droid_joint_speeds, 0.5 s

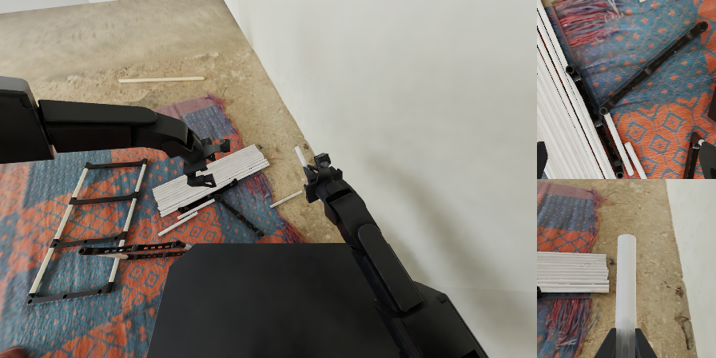R joints 8 13 22 -114 0 0 34, 492 -93 346, 87 32 -37, 40 -91 15, 11. L joints 77 -47 -112 93 62 -25 -41, 508 203 311, 4 -25 -97, -98 -17 1, 99. Torso joints 317. Base. Camera 217 24 771, 49 0 -87, 0 -100 0

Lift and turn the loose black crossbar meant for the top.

[0.00, 0.00, 0.00, 0.00, 0.00, 0.00, 0.00, 1.00, 0.00, 0.00, 0.00, 0.00, 0.00, 0.00, 0.00, 0.01, 0.000, 0.005, -0.027, -0.100]
